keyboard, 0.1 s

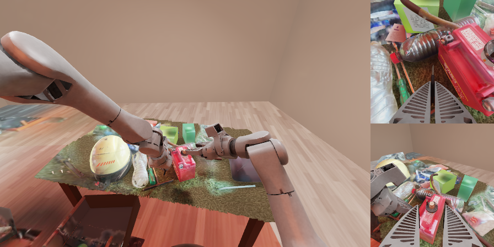R 39 466 560, -57 54 62, 74 0 68, 59. L -104 610 567, 3 89 45, 100 1 -10, 6. Base. Camera 660, 0 50 86, 100 0 0

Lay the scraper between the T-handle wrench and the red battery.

L> a1 f2 w3 x6
